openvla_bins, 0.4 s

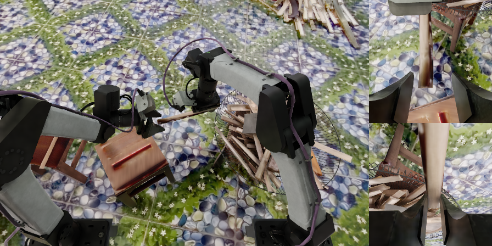R 98 -57 728, -5 48 87, -31 -84 44, 18. L -87 -5 677, 90 -7 44, 28 85 -44, 56. Camera 986, 2 -47 -88

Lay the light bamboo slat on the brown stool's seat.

128 128 128 128 128 128 0 135 127 131 128 128 128 164
